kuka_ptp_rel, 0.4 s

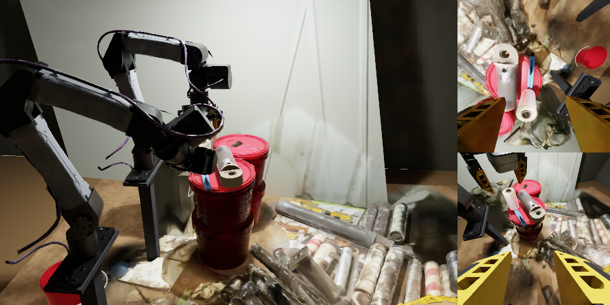R joints 14 68 44 -30 -48 -45, 239 -44 180, 20 81 -55, 97 -25 -1, 56. L joints -8 76 68 -80 6 60, 211 184 176, 3 -10 -99, -93 -37 1, 84. Camera 385 -867 562, -7 92 -39, 100 8 0

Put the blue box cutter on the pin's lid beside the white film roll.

END
